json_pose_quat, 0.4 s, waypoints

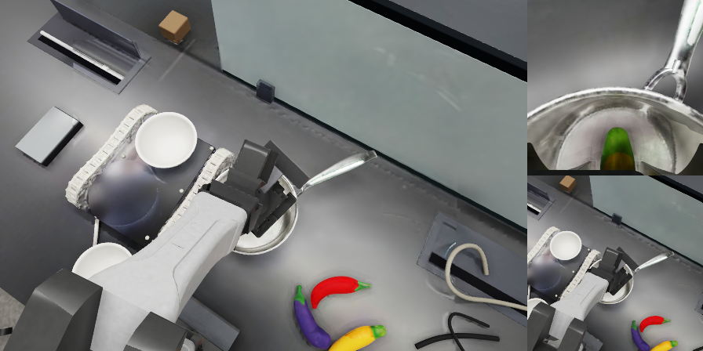R 272 31 27, 40 -9 -91, -24 -97 0, 52. Camera 162 -48 668, 28 16 -95, 54 -84 2
{"arm": {"position": [0.272, 0.031, 0.027], "rotation": [0.023, 0.971, -0.119, 0.207], "gripper": 0.052}}

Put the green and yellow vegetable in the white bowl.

{"arm": {"position": [0.270, 0.030, 0.026], "rotation": [0.028, 0.971, -0.119, 0.203]}}
